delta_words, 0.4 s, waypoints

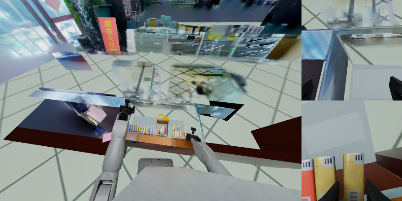R 410 982 215, 14 91 38, 94 0 -33, 31. L -229 726 439, -8 61 79, 99 17 -3, 89. Base. Camera 1003, -1 81 58, 100 1 0

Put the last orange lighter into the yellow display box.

R left 10 up 20 away 10 tipaway 0 close 1 L up 1 away 1 tipaway 0 B500500500
